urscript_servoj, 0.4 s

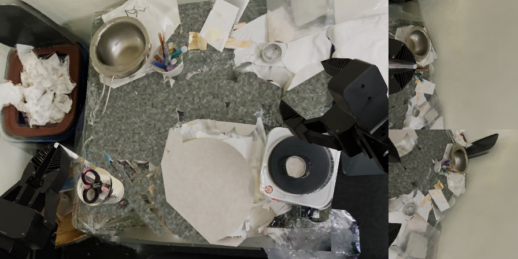R joints 10 -63 32 -115 -39 7 6, 378 -180 203, 60 60 -53, 71 -71 -1, 80. L joints -31 70 -116 -120 25 -39 69, 256 195 254, 93 -22 -29, -22 -97 4, 7. Camera 150 -198 859, 23 26 -94, 6 -96 -26
servoj([0.1692, -1.1047, 0.5507, -2.0058, -0.6883, 0.1281, 0.0965]) # right
rq_move(40) # right
servoj([-0.5357, 1.2151, -2.0246, -2.0902, 0.4372, -0.6893, 1.2093]) # left
rq_move(236) # left

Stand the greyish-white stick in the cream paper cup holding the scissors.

servoj([-0.5329, 1.2474, -2.0337, -2.0677, 0.3790, -0.6893, 1.1876]) # left
rq_move(255) # left
